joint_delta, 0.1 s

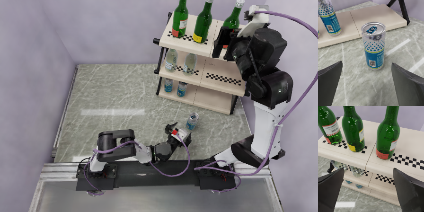R joints 23 86 142 -63 23 2, 312 -244 561, 100 0 -10, 0 -100 0, 85. L joints -82 115 44 73 -45 7, 181 -136 120, 79 -61 4, -60 -79 -8, 85. Camera -173 13 949, 51 -3 -86, -2 -100 2

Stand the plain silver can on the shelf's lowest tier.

R500500500500500500501 L495560503593509488499
